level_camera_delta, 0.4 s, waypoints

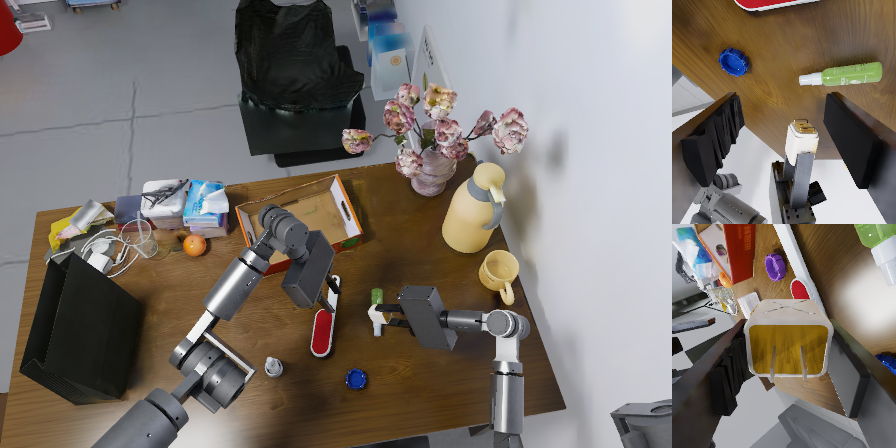R 97 1225 431, -78 56 27, 39 78 -48, 40. L -31 1188 458, 41 86 -29, 30 17 94, 49. Camera 1381, -2 87 49, 100 2 0

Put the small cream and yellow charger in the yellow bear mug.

R606494516476540486489 L498501501500500501501
